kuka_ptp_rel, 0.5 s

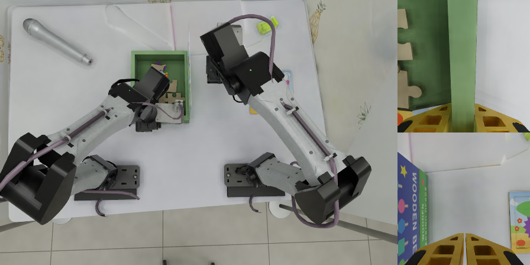R joints 32 76 67 -56 17 28, 284 -109 193, 49 -3 -87, 0 -100 3, 0. L joints -35 80 40 -43 7 53, 175 82 40, 3 -17 -98, -100 -2 -3, 13. Camera -1 7 859, 16 -7 -98, -2 -100 7

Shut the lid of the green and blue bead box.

L: PTP_REL {A1 0.12, A2 -0.04, A3 -0.26, A4 0.86, A5 0.25, A6 0.06}
L: GRIP(29.7)
